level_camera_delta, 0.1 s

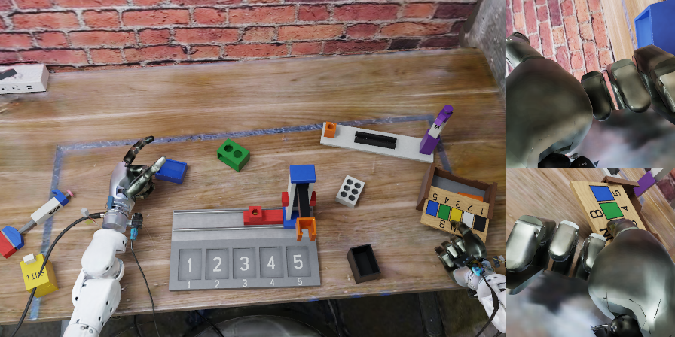R 476 1075 470, -16 6 99, -3 -100 6, 5, tips 5 -153 239, 4 -164 240, 12 -136 156, 36 -137 149, 50 -146 133. L -221 999 615, 84 -19 51, -38 47 80, 96, tips -54 119 230, -55 231 225, -16 150 130, 6 152 125, 21 164 111. Camera 1134, 0 87 50, 100 0 0

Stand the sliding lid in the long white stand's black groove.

R493500484500500500495 L506495491497505496456t508521501i510475504
